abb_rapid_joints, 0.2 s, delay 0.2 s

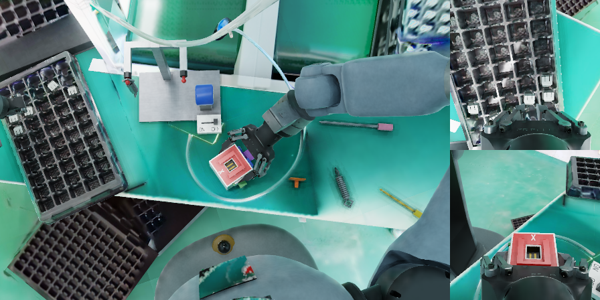R joints -149 -38 73 102 43 11 -32, 300 -81 59, -19 67 -72, 96 27 -1, 76. L joints 127 64 -42 -76 29 -27 3, 581 332 75, 21 -1 -98, 6 100 0, 20. Camera 154 -17 1129, 17 -6 -98, -33 -94 0
T_ROB_R: MoveAbsJ [-149.0,-38.2,73.0,102.1,43.3,11.1,-32.2], vmax, fine, tool0;
T_ROB_R: g_MoveTo 76.1;
T_ROB_L: MoveAbsJ [126.7,64.3,-41.7,-76.2,29.0,-27.2,2.6], vmax, fine, tool0;
T_ROB_L: g_MoveTo 19.5;

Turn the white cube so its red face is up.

T_ROB_R: MoveAbsJ [-149.0,-38.2,73.0,102.1,43.2,11.1,-32.2], vmax, fine, tool0;
T_ROB_R: g_MoveTo 67.4;
T_ROB_L: MoveAbsJ [126.6,64.6,-41.3,-76.2,28.9,-27.1,2.4], vmax, fine, tool0;
T_ROB_L: g_MoveTo 19.9;
